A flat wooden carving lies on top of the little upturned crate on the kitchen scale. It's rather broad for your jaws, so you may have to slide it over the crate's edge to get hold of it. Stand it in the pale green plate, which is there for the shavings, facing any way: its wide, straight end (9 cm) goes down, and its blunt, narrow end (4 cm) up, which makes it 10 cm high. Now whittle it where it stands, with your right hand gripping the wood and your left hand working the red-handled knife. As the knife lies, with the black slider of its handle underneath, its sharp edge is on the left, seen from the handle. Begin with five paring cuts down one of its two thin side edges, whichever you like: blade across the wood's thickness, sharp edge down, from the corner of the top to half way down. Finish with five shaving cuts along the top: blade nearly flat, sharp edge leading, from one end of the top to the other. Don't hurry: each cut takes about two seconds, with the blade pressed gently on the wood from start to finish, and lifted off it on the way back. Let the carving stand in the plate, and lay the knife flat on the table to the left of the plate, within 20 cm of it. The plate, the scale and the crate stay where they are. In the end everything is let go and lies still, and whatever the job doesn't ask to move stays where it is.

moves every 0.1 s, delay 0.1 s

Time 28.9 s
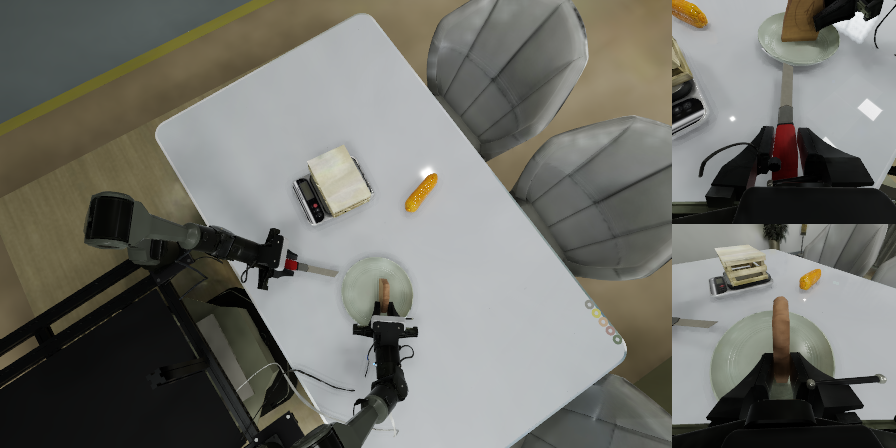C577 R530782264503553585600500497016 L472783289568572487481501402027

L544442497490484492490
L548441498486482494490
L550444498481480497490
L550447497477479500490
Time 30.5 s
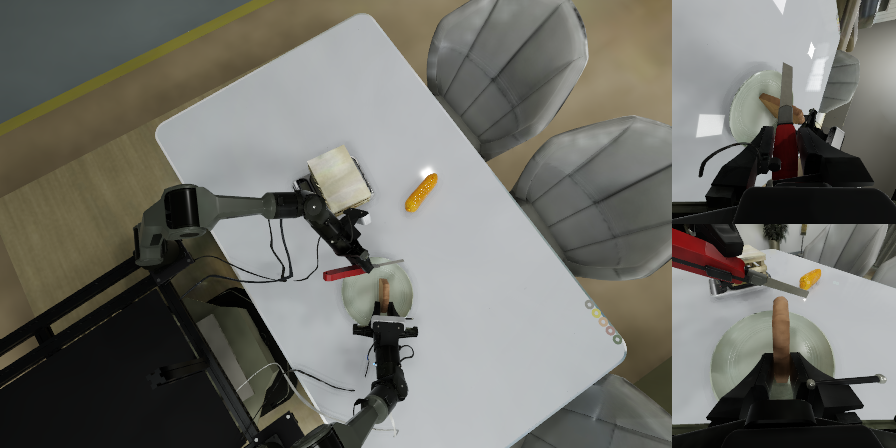C577 R530782264503553585600500497016 L518763284557561445549421462027

L504462487473505494490
L502458488478505492490
L500455490484504491490
L499452491488504491490
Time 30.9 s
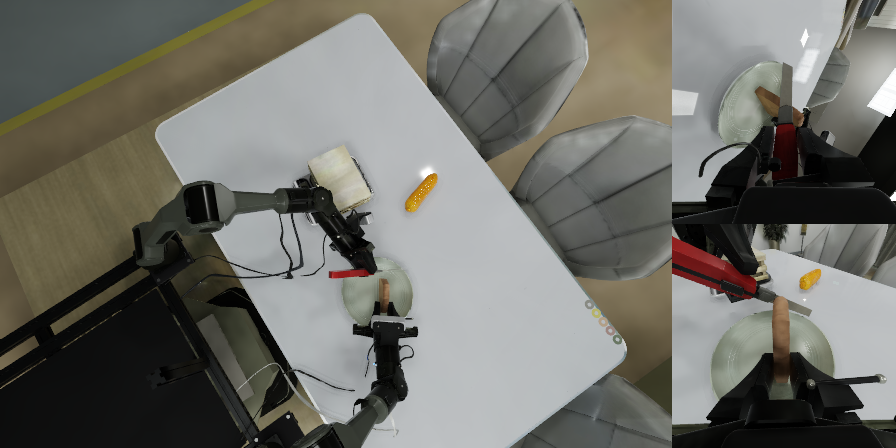C577 R530782264503553585600500497016 L520766283556550434552417481027

L498452492491505491490
L497452492492505491490
L497453492492505491490
L496453492492505491490
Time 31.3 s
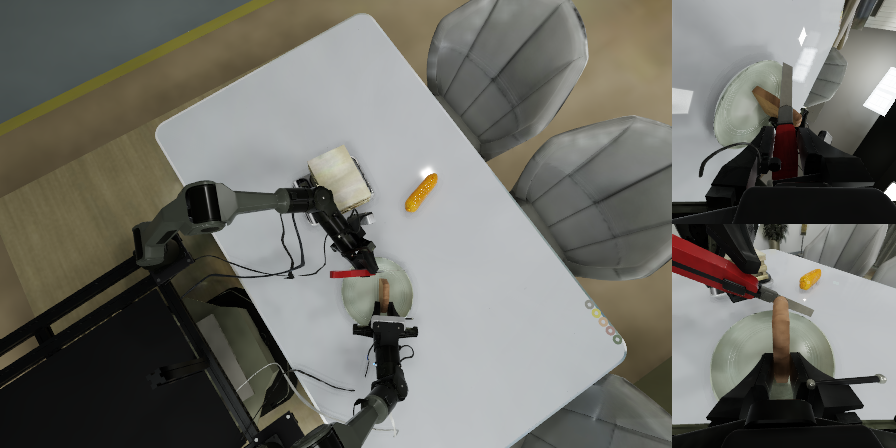C577 R530782264503553585600500497016 L521766283556548433552416483027

L496458493493504492490
L496468493495504494490
L496482494496503496490
L497494496498502499490
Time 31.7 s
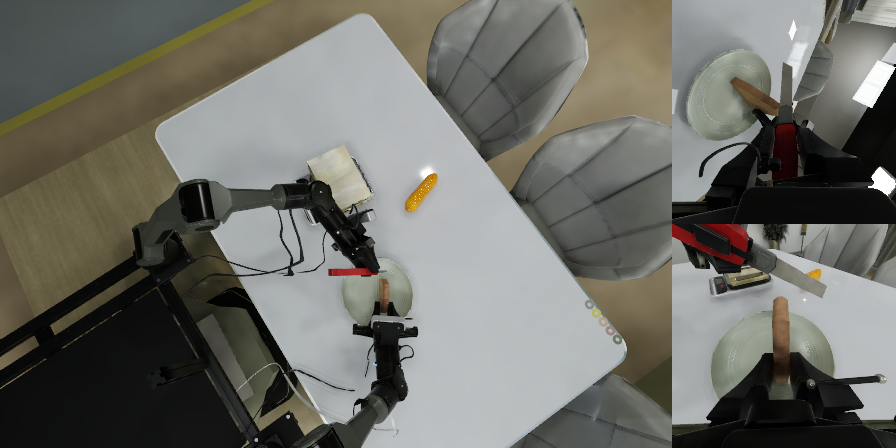C577 R530782264502553585600500497016 L521756281557540429546412487027

L498500498
L499502500
L499502500
L499502500
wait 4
L498503498501502498490
L496505496501503495490
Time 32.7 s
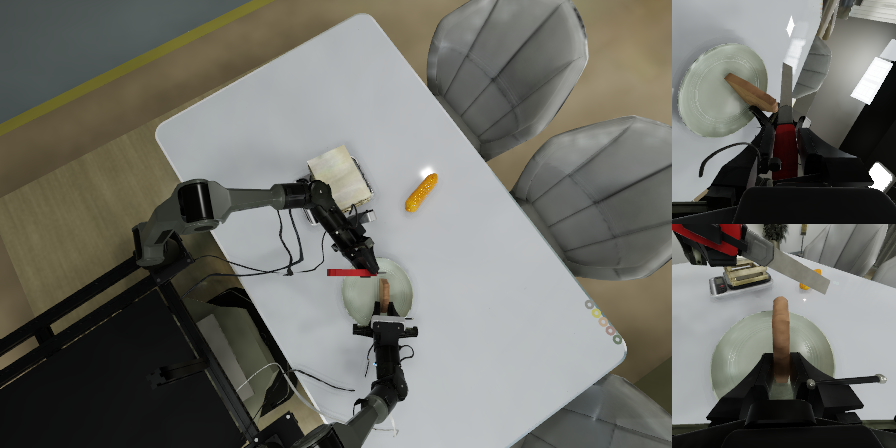C577 R530782264502553585600500497016 L520754281557539428545411487027

L495506494501505493490
L495506493501505492490
L495505493501505492490
L495507492502505492490
